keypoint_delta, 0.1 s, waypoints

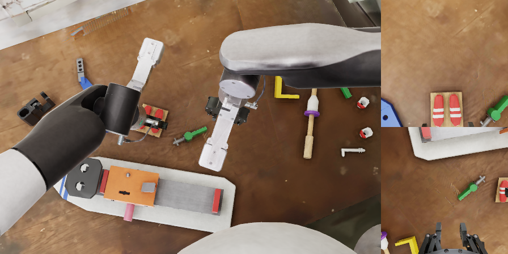R 73 827 262, -5 100 -2, -94 -4 33, 31. L -106 909 284, 8 97 24, 95 -1 -30, 69. Camera 979, 0 96 28, 100 0 0

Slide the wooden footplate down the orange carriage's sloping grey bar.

R499499500505501500497501502 L500505501504500499495500501
